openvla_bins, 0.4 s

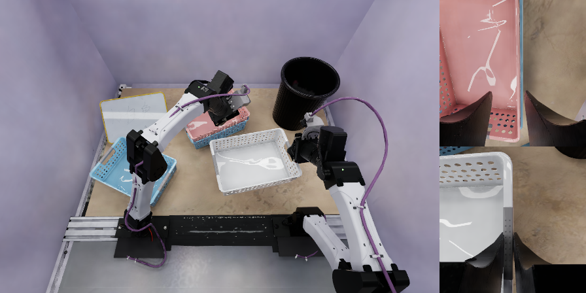R 265 11 755, -24 -37 90, 97 -12 22, 11. L 2 -114 842, 34 10 94, 41 88 -24, 41. Camera 857, 0 -48 -87

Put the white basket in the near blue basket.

128 128 128 128 128 128 0 112 139 87 126 144 159 114
